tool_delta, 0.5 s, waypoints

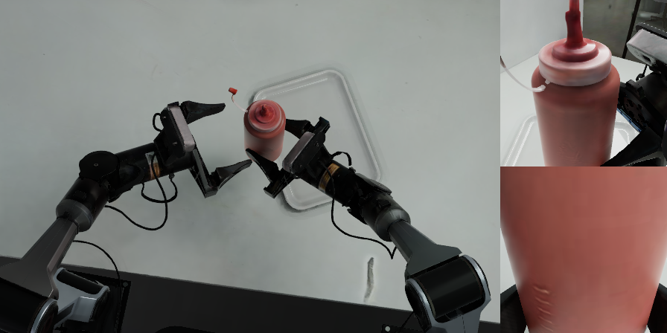R 32 1253 399, -77 27 58, 61 1 79, 70. L -31 1167 374, 88 27 38, 41 -3 -91, 100. Camera 1434, 0 96 27, 100 0 0

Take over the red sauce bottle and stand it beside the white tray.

R500500500500500500485 L495494565502500502500
